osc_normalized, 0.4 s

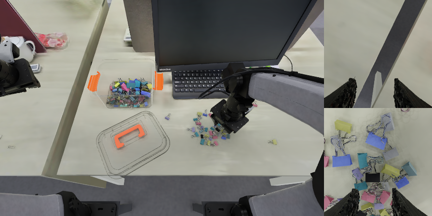R 271 -215 39, -3 0 -100, -79 -62 2, 35. L 340 393 190, 36 17 -91, 42 -91 0, 40. Camera 45 -9 564, 50 1 -86, 0 -100 -1

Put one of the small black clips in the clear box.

[0.004, -0.008, -0.061, 0.000, -0.004, 0.000, 0.57, 0.000, 0.000, 0.000, 0.000, 0.000, 0.000, 0.17]
